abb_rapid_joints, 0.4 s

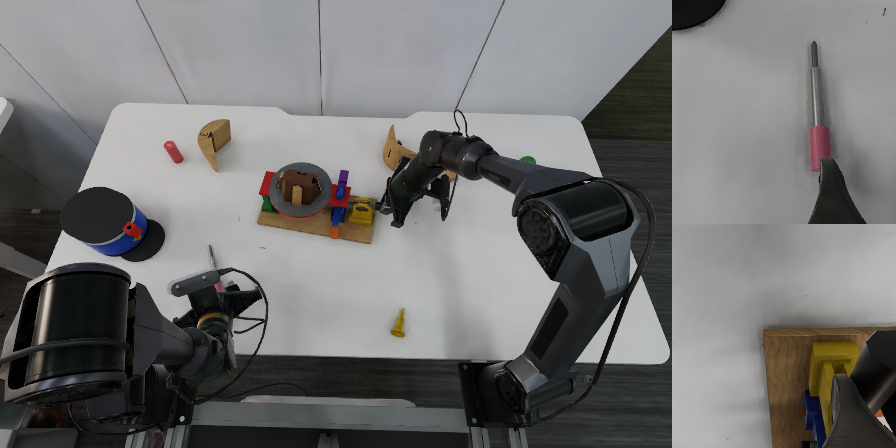R joints 19 116 -75 17 46 108, 367 -126 93, 5 29 -96, -98 18 1, 20. L joints -77 104 -10 -96 -45 -4, 174 229 68, 65 24 -72, 37 -93 3, 39. Camera -12 3 765, 44 -2 -90, 0 -100 2
T_ROB_R: MoveAbsJ [18.6,115.7,-75.1,17.1,46.4,107.9], vmax, fine, tool0;
T_ROB_R: g_MoveTo 20.0;
T_ROB_L: MoveAbsJ [-77.0,104.3,-9.7,-95.6,-45.3,-3.6], vmax, fine, tool0;
T_ROB_L: g_MoveTo 39.1;

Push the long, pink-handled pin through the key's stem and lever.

T_ROB_R: g_MoveTo 0.0;
T_ROB_L: MoveAbsJ [-75.8,107.6,-8.5,-91.6,-43.4,-8.3], vmax, fine, tool0;
T_ROB_L: g_MoveTo 39.2;
